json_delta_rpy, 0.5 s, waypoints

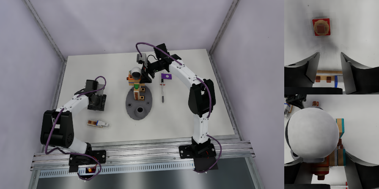R 407 -14 178, 6 85 -52, 100 -9 -4, 63. L 288 258 30, 35 -8 -93, -20 -98 0, 51. Camera -179 4 974, 50 -2 -86, -6 -100 -1

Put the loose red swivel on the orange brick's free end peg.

{"right": {"position": {"x": -0.1, "y": 0.0, "z": 0.0}, "grip": 0.23}, "left": {"position": {"x": 34.4, "y": 6.7, "z": 27.8}, "rotation": {"roll": -1.3, "pitch": -7.6, "yaw": 1.2}, "grip": 0.55}}
